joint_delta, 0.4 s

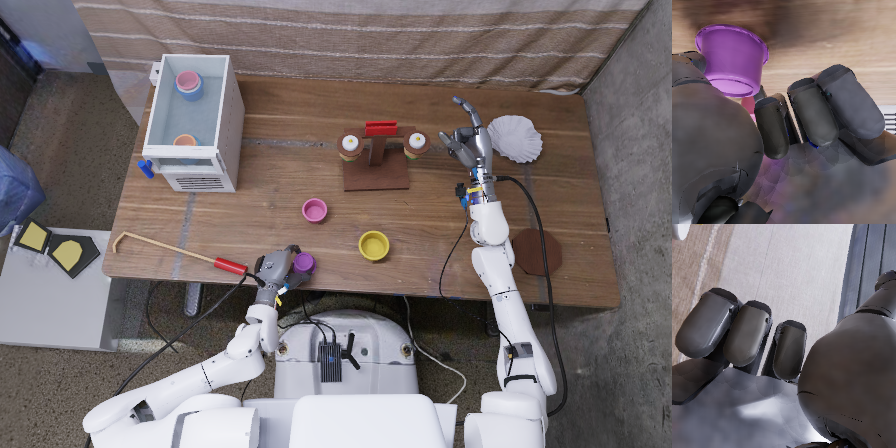R joints -45 -31 -15 -88 36 22 2, 663 -203 356, 36 87 33, -93 34 13, 95, tips -63 -110 232, -68 -224 231, -22 -142 136, 2 -144 130, 17 -149 127. L joints 68 61 40 -138 13 49 27, 408 137 30, 20 -37 -91, 87 49 0, 50, tips -76 141 216, -78 203 217, -40 149 120, -16 154 117, 1 158 112. Camera 50 49 1221, 38 0 -93, 2 -100 1

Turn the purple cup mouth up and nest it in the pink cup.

R434475502421445490445500 L505517465453471529478481i500500500
